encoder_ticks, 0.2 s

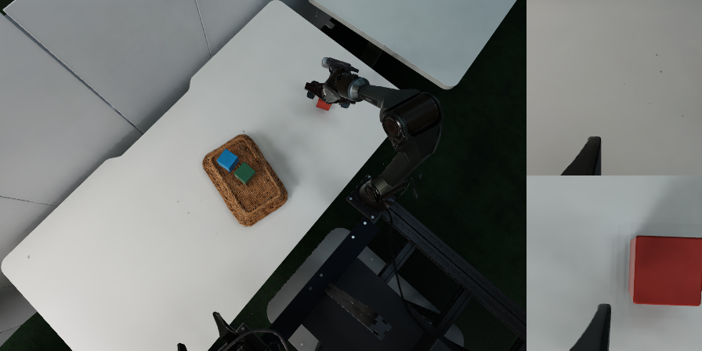R joints -18 100 -52 -25 34 67, 306 -470 98, 14 -29 -95, -92 -39 -2, 84. L joints -4 8 -30 -8 60 1, 127 275 296, 80 -18 -57, -15 -98 9, 97. Camera 154 29 1018, 14 -16 -98, -75 -66 0
1842,3190,1453,1763,2431,2808,84,1997,2136,1710,1962,2731,2062,97

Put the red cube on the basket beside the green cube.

1842,3192,1460,1761,2431,2814,84,1997,2136,1710,1962,2731,2062,98
